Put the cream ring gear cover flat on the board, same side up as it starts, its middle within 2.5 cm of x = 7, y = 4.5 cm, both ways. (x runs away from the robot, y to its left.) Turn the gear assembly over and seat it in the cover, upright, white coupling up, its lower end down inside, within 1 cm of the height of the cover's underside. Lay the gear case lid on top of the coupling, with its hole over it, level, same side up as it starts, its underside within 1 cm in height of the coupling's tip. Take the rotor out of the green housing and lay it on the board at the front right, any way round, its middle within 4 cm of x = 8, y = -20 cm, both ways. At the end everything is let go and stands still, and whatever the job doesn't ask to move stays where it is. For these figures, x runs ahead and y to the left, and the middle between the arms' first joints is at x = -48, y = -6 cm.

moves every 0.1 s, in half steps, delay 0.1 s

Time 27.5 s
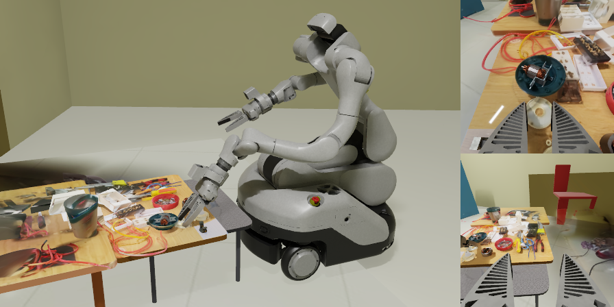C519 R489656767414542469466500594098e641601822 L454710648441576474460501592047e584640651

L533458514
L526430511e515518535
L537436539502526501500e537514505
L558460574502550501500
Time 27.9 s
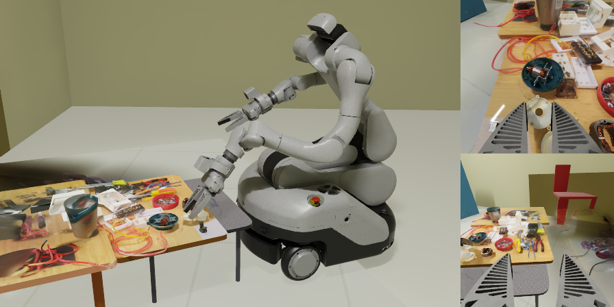C519 R489656767414542469466500594098e641601822 L460701651440576475462500593047e590642652

L563484561498548499500
L552498538496538499500
L529502521498520499500
L513500500498506499500e508486473
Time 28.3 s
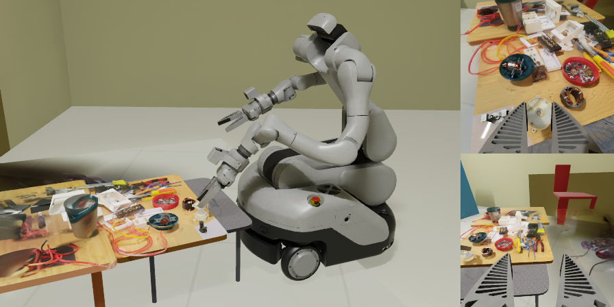C519 R489656767414542469466500594098e641601822 L469698662436576494490500600047e599641644

L501498503e499492485
L496496492
L495496496
L496498499
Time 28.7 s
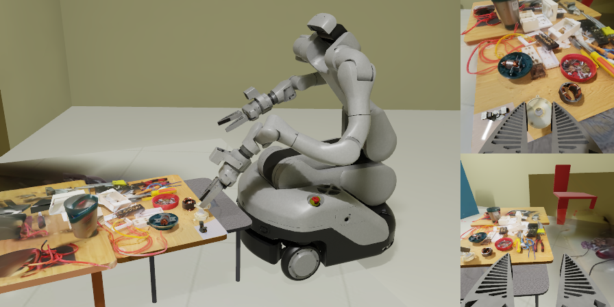C519 R489656767414542469466500594098e641601822 L470698663436576495492500600047e600639641

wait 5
L492506497
L484514496
L487514495
L495512496e496482475
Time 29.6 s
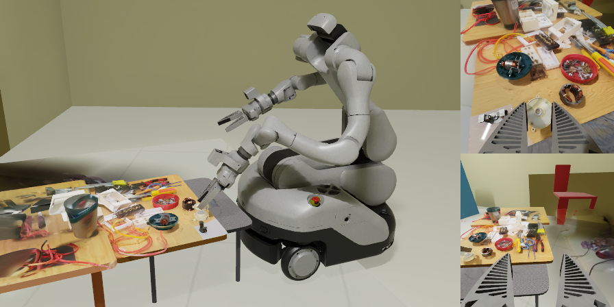C519 R489656767414542469466500594098e641601822 L469699663436576495492500600047e599639640

L499506497e498484476
L500502489
L502502494
hold
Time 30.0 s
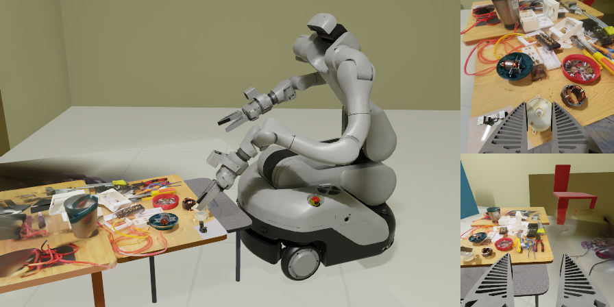C519 R489656767414542469466500594098e641601822 L468700662435576494492501600047e598637638

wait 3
L503500503
L505498504
L505500504
L503502503e499490485
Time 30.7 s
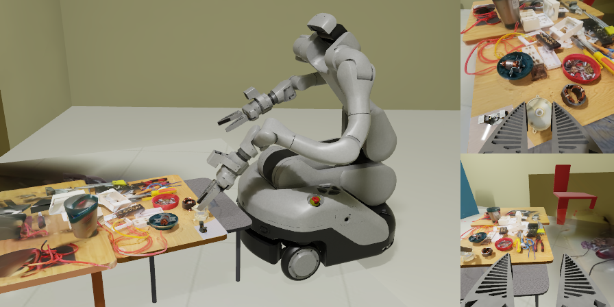C519 R489656767414542469466500594098e641601822 L468700662436576494491500600047e598637637

Le498490487
hold
hold
hold
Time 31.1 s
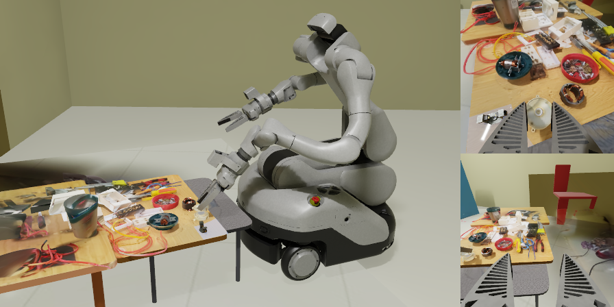C519 R489656767414542469466500594098e641601822 L469700663435576495492500600047e598636636

L501502498500500500526
L501502498500500500526
L500500500500500500517
hold
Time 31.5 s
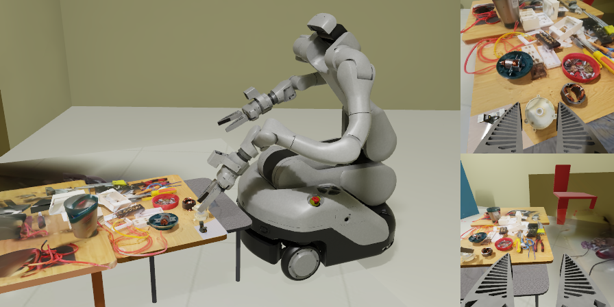C519 R489656767414542469466500594098e641601822 L469701662436576494492500600070e598635636

hold
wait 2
L498476499
L498454499
L468454471501506498484
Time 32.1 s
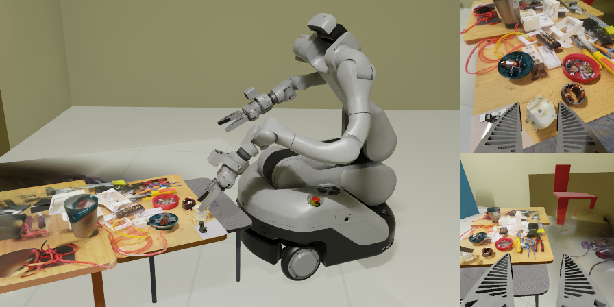C519 R489656767414542469466500594098e641601822 L469698662436577494491500600071e597634635

L439466444499512496484
L420480409498512493472e421402425
L413490400498512493482e414386426
L420484397497508497481
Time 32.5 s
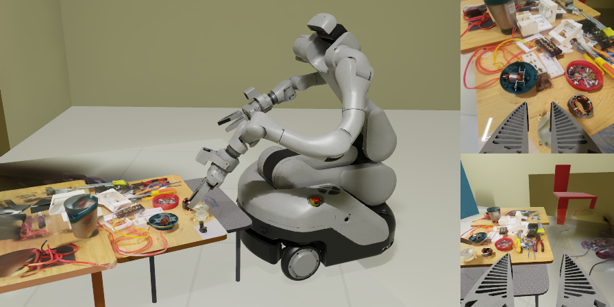C519 R489656767414542469466500594098e641601822 L459696654440580501501499600038e586625628

L433480414496504499493
L463484455
L480486478
L494492494
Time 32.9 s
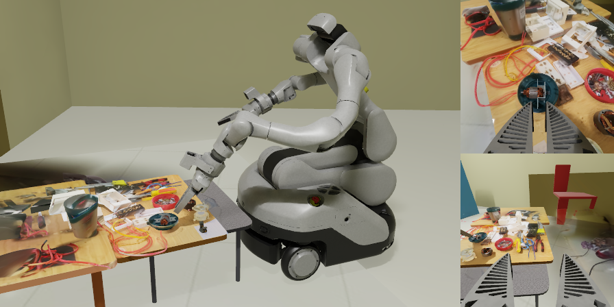C519 R489656767414542469466500594098e641601822 L449694642442581503504500600024e577612622

L498496495
L497496497
L497498497
L497498497
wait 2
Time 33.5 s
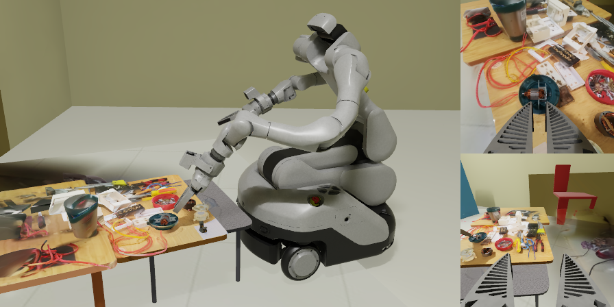C519 R489656767414542469466500594098e641601822 L449694642441581502504500600024e576612622

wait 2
L493522502
L484544503
L486546503
L490534503
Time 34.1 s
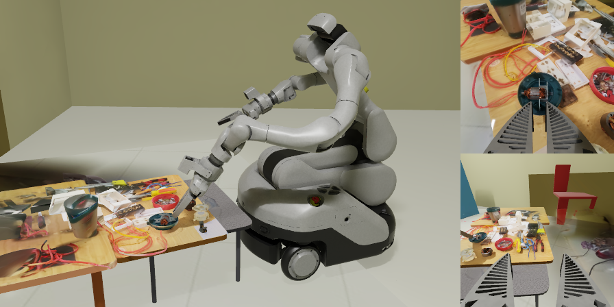C519 R489656767414542469466500594098e641601822 L447699641441581502504501600024e575612623

L495518502500498500477
L499506504500498500477
L499502502500500500493
hold
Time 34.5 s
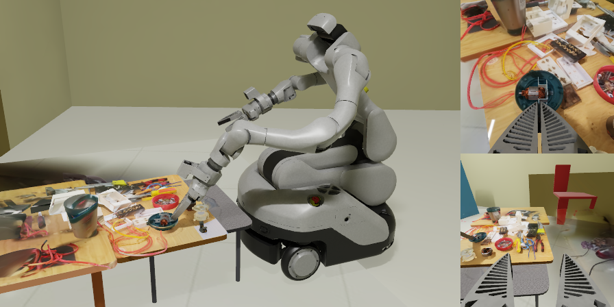C519 R489656767414542469466500594098e641601822 L446703641441581502503501600002e574613624

hold
hold
L501478503
L503454503
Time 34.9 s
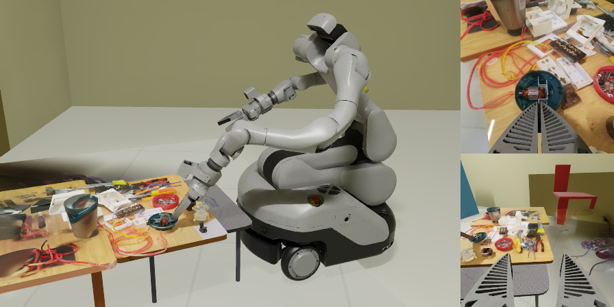C519 R489656767414542469466500594098e641601822 L446702641441581502503501600002e574613624

L502434511
L507432517
L505458515
L502484511e501490492
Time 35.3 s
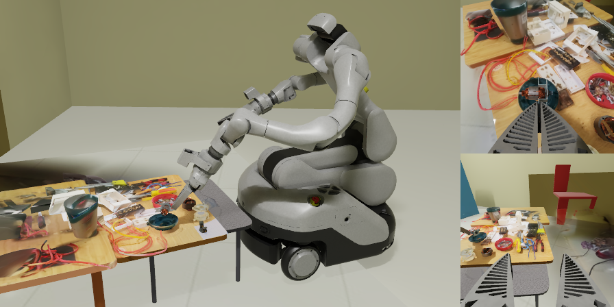C519 R489656767414542469466500594098e641601822 L447691642441581501503501600002e575612623

L502498507e500490494
L494492498
L494492500
L497496501
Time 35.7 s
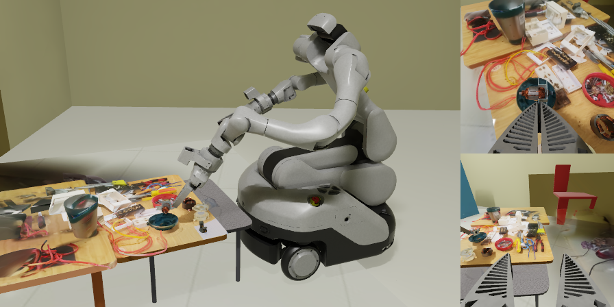C519 R489656767414542469466500594098e641601822 L448691643442581502504501600002e575611622

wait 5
L503500527501506503499
L506500553505514504499
L514504592507524505499
L516504608507528505499
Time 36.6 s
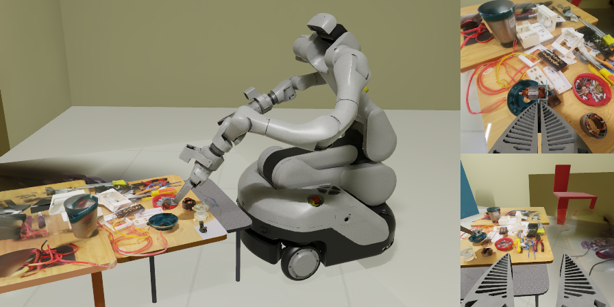C519 R489656767414542469466500594098e641601822 L448690651440580508510498599002e576611622

L519504624509532505499
L518502626508534507499e499494496
L518506626508532507499e495498502
L513504617508528507499
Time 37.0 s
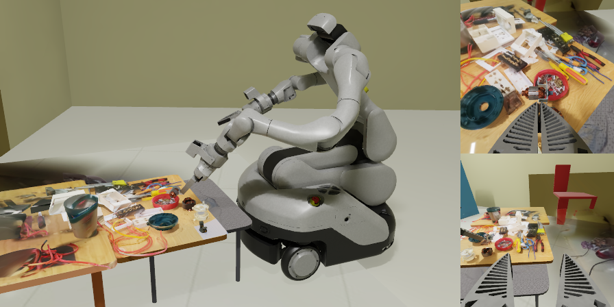C519 R489656767414542469466500594098e641601822 L452692677441577526532493594002e576612622

L512516613506522506499
L512528613505516504499
L513542607502510501499
L513552598
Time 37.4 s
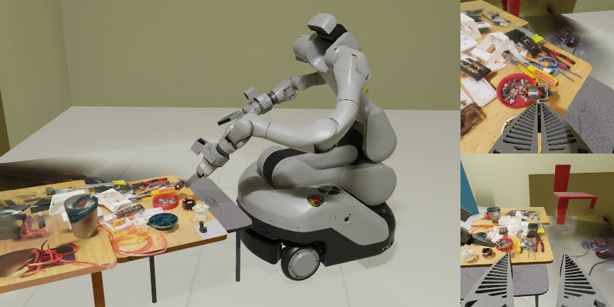C519 R489656767414542469466500594098e641601822 L455695699443573537545491589002e573615626

L509554569e496548545
L506550547e502540537
L508544526
L506536513
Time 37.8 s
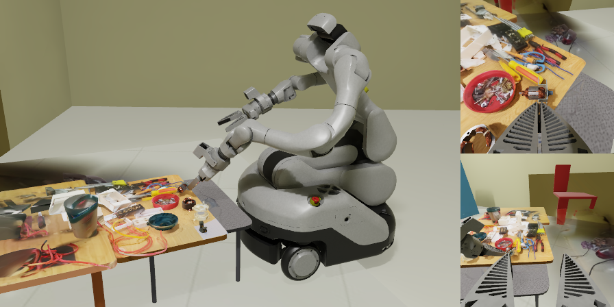C519 R489656767414542469466500594098e641601822 L456705711443573537546491588002e572622634

L500520500500500500533
L501510498500500500533
L503506499500500500524
L503506499
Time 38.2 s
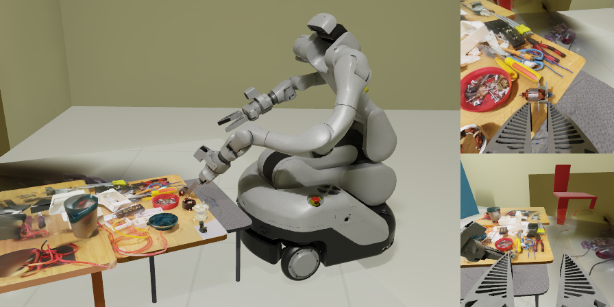C519 R489656767414542469466500594098e641601822 L456707712443573538546490588032e572623635

L503506497
L501506496
L501504498
L513480494
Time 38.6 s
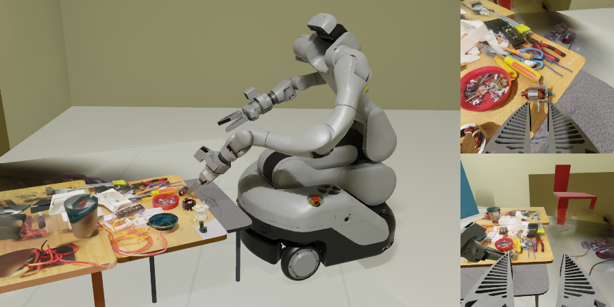C519 R489656767414542469466500594098e641601822 L457708712443573538546490588033e573623635

L525456490
L558430493498492510510
L586418497498484518510
L617424512501480522517
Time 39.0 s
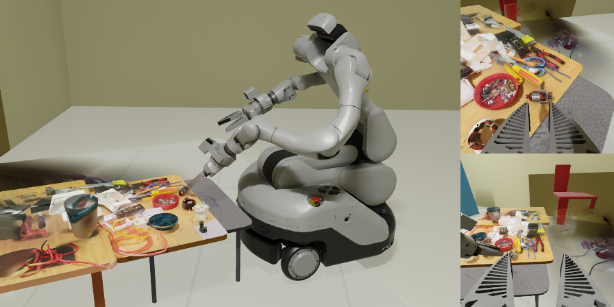C519 R489656767414542469466500594098e641601822 L461695709437569534542494591040e581625631

L622428514501478522513
L606442519502484518513
L583456517502488513507e593522512
L542478502499492508500e553514513
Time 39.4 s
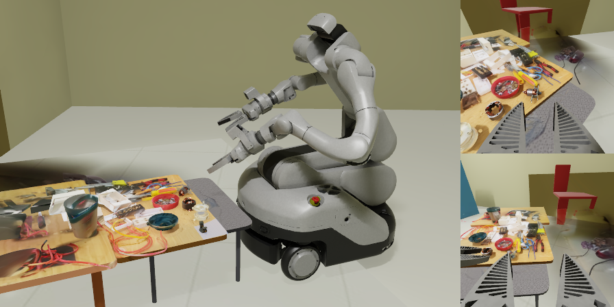C519 R489656767414542469466500594098e641601822 L481681711423559524530500595057e603632630

L519496507
hold
hold
hold
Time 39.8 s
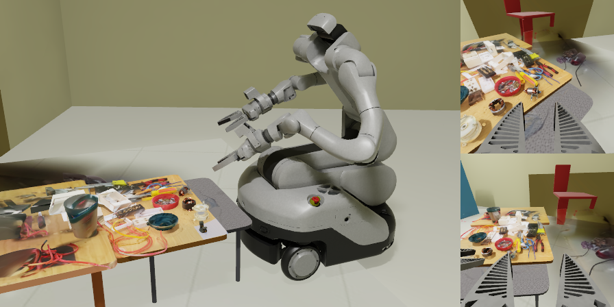C519 R489656767414542469466500594098e641601822 L484679711421557523528501596059e609633632

hold
hold
hold
hold
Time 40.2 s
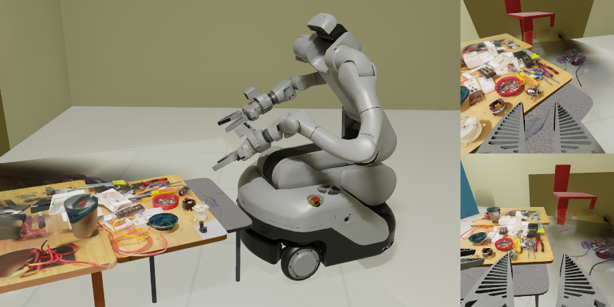C519 R489656767414542469466500594098e641601822 L484679711421557522528501596059e609633632

hold
hold
hold
hold
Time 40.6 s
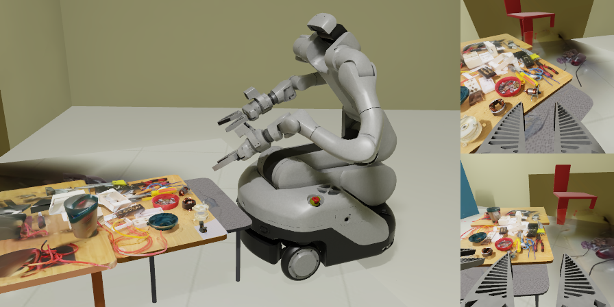C519 R489656767414542469466500594098e641601822 L484679711421557522528501596059e609633632

hold
hold
hold
hold
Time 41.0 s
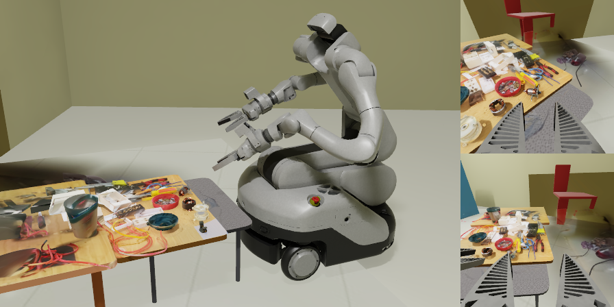C519 R489656767414542469466500594098e641601822 L484679711421557522528501596059e609633632

done
